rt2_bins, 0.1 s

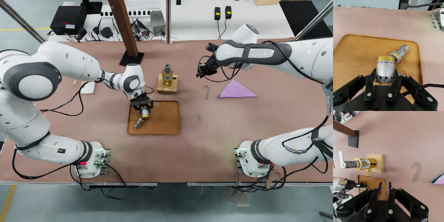R 450 -189 225, -1 40 -92, 0 -92 -40, 23. L 277 182 32, -49 -7 -87, -14 99 0, 59. Camera -53 17 935, 35 1 -94, -1 -100 -1

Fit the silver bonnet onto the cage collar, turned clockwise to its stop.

0 128 128 128 128 128 128 189 129 127 132 128 128 128 201
